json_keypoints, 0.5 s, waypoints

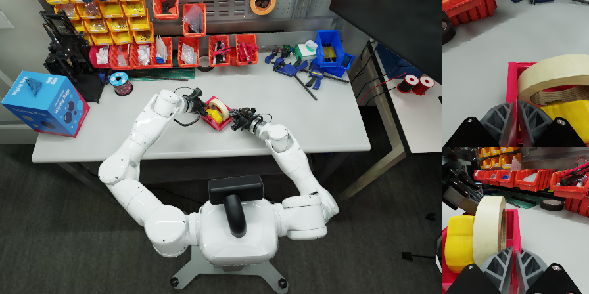R 572 -50 58, 74 62 -26, 65 -76 0, 2. L 615 61 68, 44 -54 -72, -77 -63 0, 2. Camera -161 47 1132, 46 -3 -89, -10 -99 -2
{"right": {"points": [484.0, -125.2, 89.9, 565.1, -41.8, 58.4, 579.7, -58.9, 58.4]}, "left": {"points": [562.7, 126.1, 154.5, 606.8, 54.4, 68.3, 624.1, 68.5, 68.3]}}

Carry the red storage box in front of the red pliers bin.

{"right": {"points": [485.4, -137.5, 165.2, 567.0, -54.8, 133.8, 580.0, -70.0, 133.8]}, "left": {"points": [563.8, 114.1, 229.4, 608.7, 43.1, 143.1, 624.2, 55.8, 143.1]}}
